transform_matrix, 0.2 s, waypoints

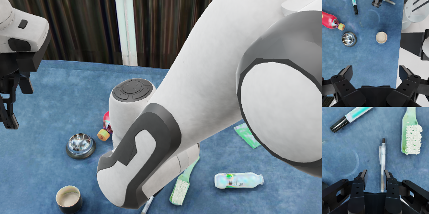R 310 43 65, -1 1 -100, -34 -94 0, 31. L 330 260 314, -1 0 -100, -100 -3 1, 85. Camera -114 -40 815, 68 5 -73, 7 -100 0
right matrix: 0.939 -0.344 -0.013 0.310 -0.344 -0.939 0.009 0.043 -0.015 -0.004 -1.000 0.065; gripper: 0.031
left matrix: 0.026 -1.000 -0.010 0.330 -1.000 -0.026 -0.004 0.260 0.003 0.011 -1.000 0.314; gripper: 0.085

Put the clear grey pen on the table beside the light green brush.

right matrix: 0.942 -0.335 -0.006 0.308 -0.335 -0.942 0.006 0.034 -0.007 -0.004 -1.000 0.146; gripper: 0.071
